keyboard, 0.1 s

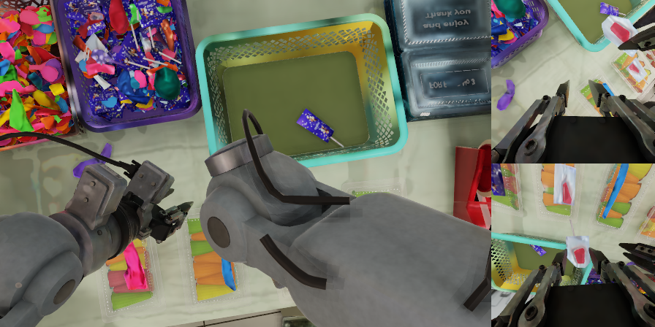R 6 666 22, -3 99 11, -92 1 -40, 43. L -105 693 -2, 35 91 21, 83 -20 -52, 37. Camera 783, 0 100 8, 100 0 0

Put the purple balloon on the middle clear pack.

R> a4 r1 s5 i1 e2 l1 x43 L> a8 w1 e2 x1
